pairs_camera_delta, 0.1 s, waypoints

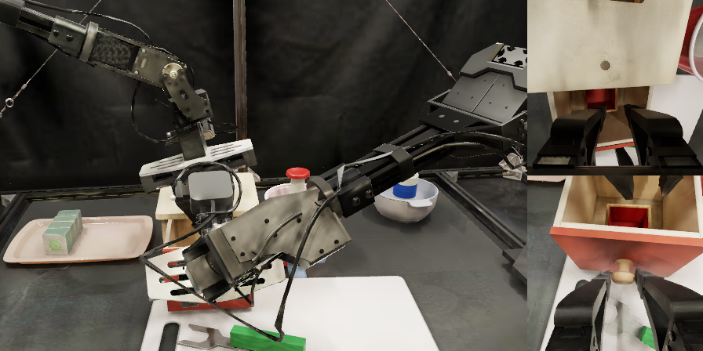R -69 143 676, -18 32 93, 97 -9 22, 23. L -64 74 730, 23 91 36, 97 -26 3, 21. Camera 441, 0 -93 -37

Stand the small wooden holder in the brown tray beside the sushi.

R: position x=+0 y=+0 z=+0 rotation rx=+0.0 ry=-0.6 rz=-0.3 grip=-14 | L: position x=-3 y=+4 z=+1 rotation rx=-0.2 ry=+0.0 rz=+0.3 grip=-1
